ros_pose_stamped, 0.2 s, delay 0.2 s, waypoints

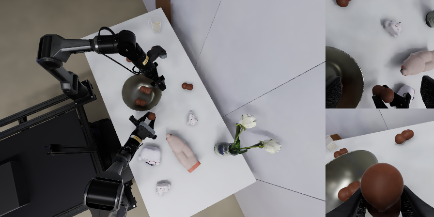R 291 5 123, 75 56 -34, 41 -81 -43, 35. L 377 98 286, 28 -40 -87, 9 -89 44, 85. Camera 279 -163 953, 10 21 -97, 91 -41 0
right_pose: {position: {x: 0.2906, y: 0.0048, z: 0.1235}, orientation: {x: -0.815, y: -0.071, z: -0.489, w: 0.303}}
right_gripper: {position: 0.0348}
left_pose: {position: {x: 0.3772, y: 0.0978, z: 0.2859}, orientation: {x: 0.964, y: 0.076, z: 0.129, w: 0.219}}
left_gripper: {position: 0.0849}

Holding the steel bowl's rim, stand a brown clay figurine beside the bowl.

right_pose: {position: {x: 0.2814, y: -0.0076, z: 0.0901}, orientation: {x: -0.834, y: -0.138, z: -0.487, w: 0.220}}
right_gripper: {position: 0.0000}
left_pose: {position: {x: 0.3763, y: 0.0999, z: 0.2881}, orientation: {x: 0.964, y: 0.073, z: 0.136, w: 0.216}}
left_gripper: {position: 0.0860}
